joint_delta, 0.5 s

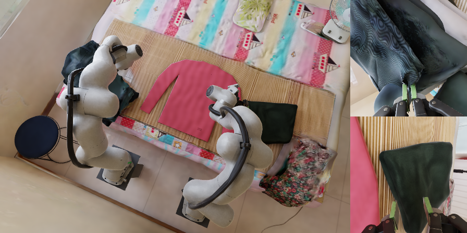R joints -15 36 26 -110 -82 113 49, 635 -356 93, 21 -76 -62, 18 -59 79, 46. L joints 13 21 3 -113 61 112 -36, 509 615 203, -26 78 -57, 14 -56 -82, 8. Camera 70 -92 1338, 25 11 -96, 38 -92 -1

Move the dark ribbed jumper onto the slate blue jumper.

R500500500500500500500499 L498500504498501503499527
